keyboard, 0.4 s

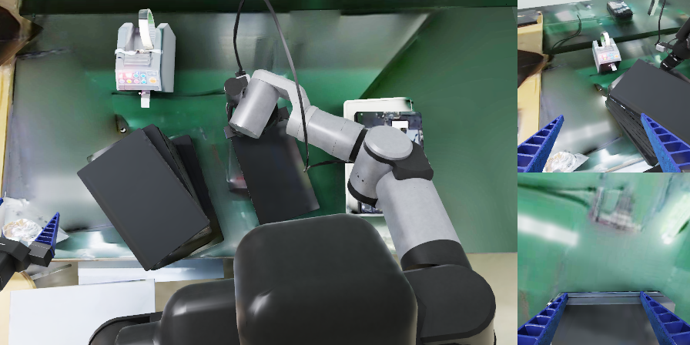R -9 1095 297, -6 99 16, 95 0 33, 93. L -405 764 58, 20 57 80, 97 -1 -24, 103. Camera 1122, 0 99 16, 100 0 0

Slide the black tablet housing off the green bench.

R> d1 f1 s11 k2 q1
